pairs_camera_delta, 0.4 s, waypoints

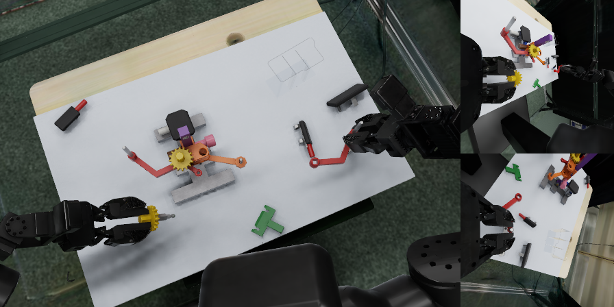R 274 -46 995, -40 -5 91, 64 -73 24, 16. L -175 132 902, 79 -1 61, 22 94 -26, 16. Camera 1046, 1 -28 -96

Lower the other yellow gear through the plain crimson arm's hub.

R: position x=-145 y=-66 z=-26 rotation rx=+1.1 ry=-3.8 rz=-7.5 grip=-16 | L: position x=+62 y=-83 z=-68 rotation rx=+5.5 ry=-20.1 rz=+17.9 grip=-16
